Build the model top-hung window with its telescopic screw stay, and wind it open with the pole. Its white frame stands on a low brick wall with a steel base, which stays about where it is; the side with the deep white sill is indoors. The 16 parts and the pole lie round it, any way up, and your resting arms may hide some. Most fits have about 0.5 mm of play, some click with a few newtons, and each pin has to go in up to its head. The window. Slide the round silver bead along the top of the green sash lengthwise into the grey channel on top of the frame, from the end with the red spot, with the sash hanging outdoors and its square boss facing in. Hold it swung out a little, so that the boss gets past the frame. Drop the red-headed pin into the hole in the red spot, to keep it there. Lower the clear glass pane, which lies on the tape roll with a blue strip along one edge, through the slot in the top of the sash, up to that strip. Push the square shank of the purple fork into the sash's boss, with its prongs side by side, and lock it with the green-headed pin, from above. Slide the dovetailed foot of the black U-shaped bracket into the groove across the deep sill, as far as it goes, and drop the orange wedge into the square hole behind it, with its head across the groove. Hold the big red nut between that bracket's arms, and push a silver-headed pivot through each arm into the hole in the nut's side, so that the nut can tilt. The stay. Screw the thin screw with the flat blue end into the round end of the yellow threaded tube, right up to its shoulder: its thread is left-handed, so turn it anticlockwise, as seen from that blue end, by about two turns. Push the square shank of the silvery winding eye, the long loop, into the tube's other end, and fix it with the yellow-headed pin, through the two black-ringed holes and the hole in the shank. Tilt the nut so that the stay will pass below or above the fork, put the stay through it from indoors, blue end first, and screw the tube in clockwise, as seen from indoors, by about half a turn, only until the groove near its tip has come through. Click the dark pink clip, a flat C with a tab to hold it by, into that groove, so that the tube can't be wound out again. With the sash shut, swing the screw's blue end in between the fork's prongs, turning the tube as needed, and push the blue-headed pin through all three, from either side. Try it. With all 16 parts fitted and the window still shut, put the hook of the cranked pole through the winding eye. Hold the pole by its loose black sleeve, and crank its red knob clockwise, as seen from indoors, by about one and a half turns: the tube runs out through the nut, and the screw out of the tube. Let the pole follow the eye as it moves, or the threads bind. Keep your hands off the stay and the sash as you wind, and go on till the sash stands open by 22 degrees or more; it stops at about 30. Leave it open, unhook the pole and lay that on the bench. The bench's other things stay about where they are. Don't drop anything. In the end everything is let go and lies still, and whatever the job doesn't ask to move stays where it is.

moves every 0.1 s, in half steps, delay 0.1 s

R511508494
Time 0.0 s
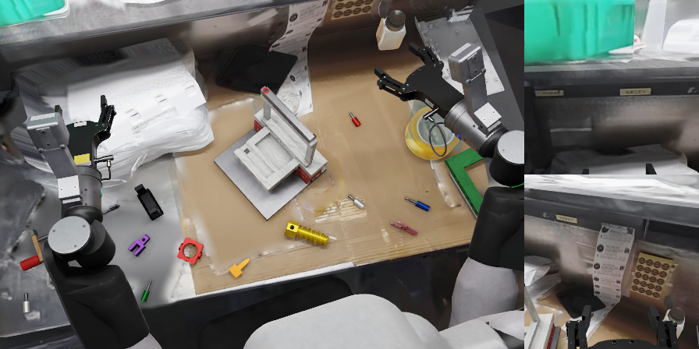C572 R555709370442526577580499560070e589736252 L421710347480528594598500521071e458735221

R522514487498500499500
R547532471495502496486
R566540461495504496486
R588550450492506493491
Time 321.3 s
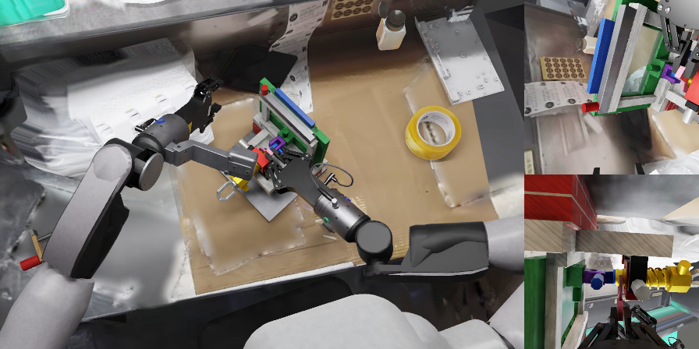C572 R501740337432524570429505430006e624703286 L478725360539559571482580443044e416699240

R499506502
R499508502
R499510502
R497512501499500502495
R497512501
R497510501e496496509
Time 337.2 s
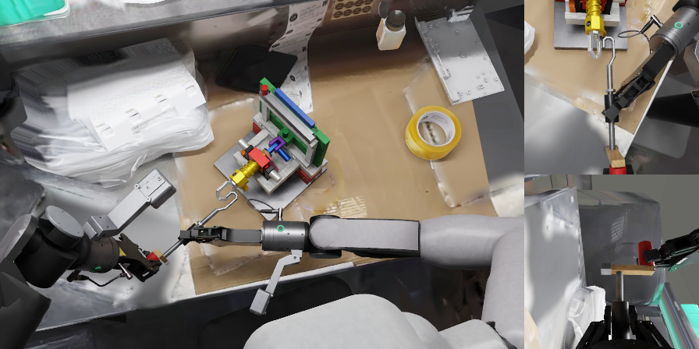C572 R461746297400499502501400500020e603718290 L451739284530595506568483429020e400666206

R493504502 L489510513
R494506504 L486514514501500498490
R495506507503500499490 L485516516
R495508507 L485520516
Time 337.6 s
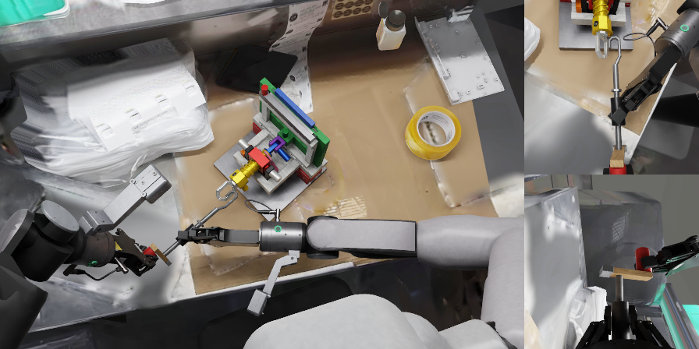C572 R460747297400499502501400500020e602719289 L448741287531595507568483429020e400666207

R495508507 L485520516501498498490
R492510510 L486522514
R489512513 L484522513
R492508510 L490514509e500492511
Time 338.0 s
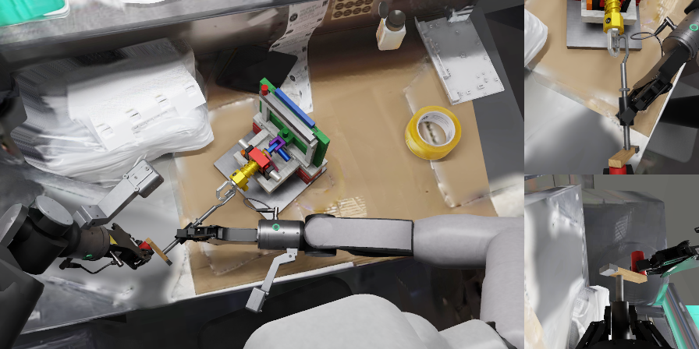C572 R459749298400500502500400499020e600719290 L446744290532595508568483429020e400667209

R489506506 L488512504e500490504
R485506505 L483508504
R488504504 L486508503
R490500498 L490504498
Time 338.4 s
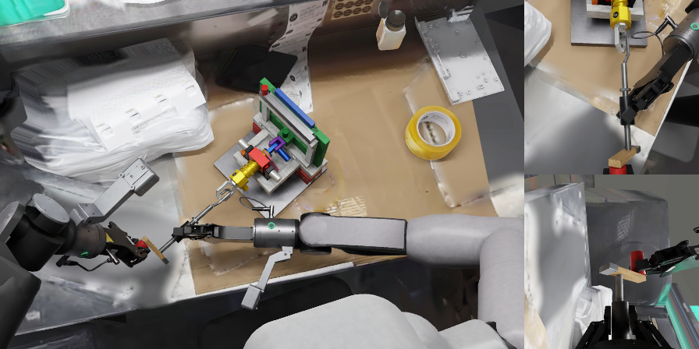C572 R457752299400500502500400499020e598721290 L443747291532595507568483429020e400666210

R490498494 L490500492
R488496493 L489500489
R491498496 L492500493
R493498497 L494500493
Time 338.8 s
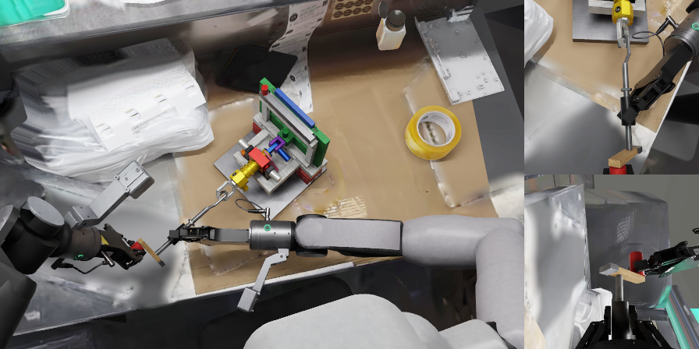C572 R455752298400500502500400499020e596721290 L442747290531595508569483429020e400666208

R493498495 L493500491
R495498496 L496500494
hold
hold
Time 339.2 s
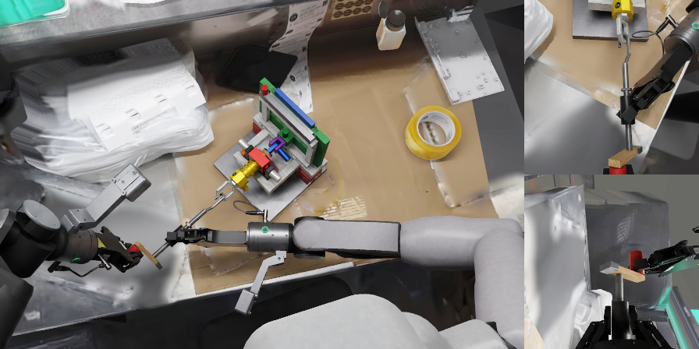C572 R454752297400500502500400499020e595722290 L441747289532595507569483429020e400666207

hold
L503496497
R499498502 L507492494500498500490
L514490486
R500498500 L519488479
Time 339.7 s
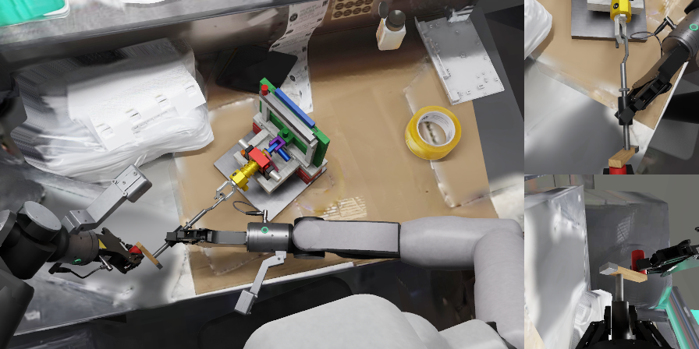C572 R454752297400500502500400499020e595722290 L441746288531595508569483430020e400665206

L523492473
R498496499 L526498471
R497496501 L527508470
R498496499 L525516469
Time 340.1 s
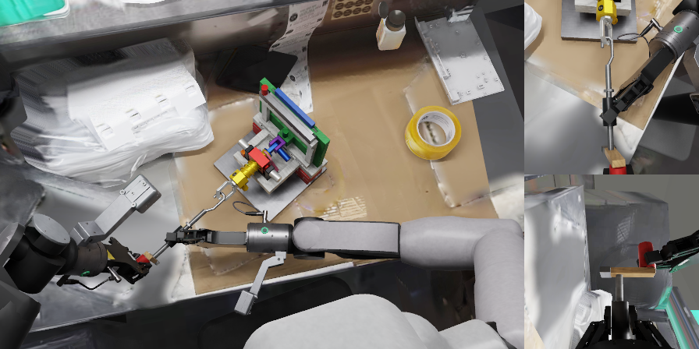C572 R454752297400500502500400499020e595722289 L446745283531595509569484430020e401665202

R497496501 L525526469
R499492504 L527534470
R498488506 L524540477495502496490
R500488504 L508542490
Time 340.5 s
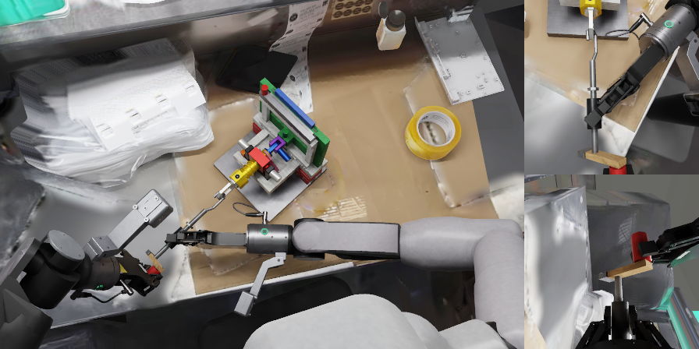C572 R454752296400501502499400499020e595722289 L450749279531595508569483430020e401666200

R502490505 L497542501
R503492503 L488542510
R503494503 L479538520
R504496501 L474534524
